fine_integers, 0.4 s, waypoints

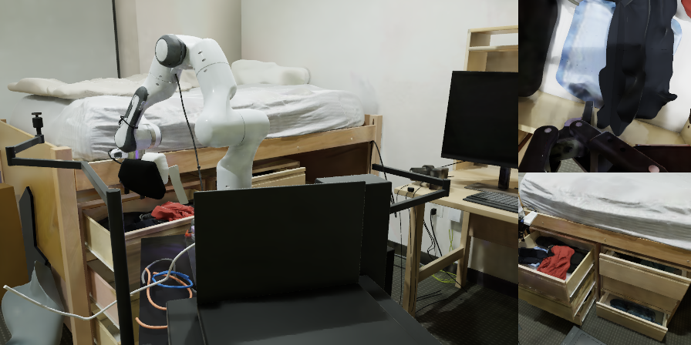R 490 323 -379, 5 5 -100, -73 -68 -7, 88. Camera -1263 260 133, 94 -25 -24, -26 -97 0
49047,32340,-37895,-28168,12335,-385,8820

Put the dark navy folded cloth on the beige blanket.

50304,32829,-46998,-28534,12800,-14,8818
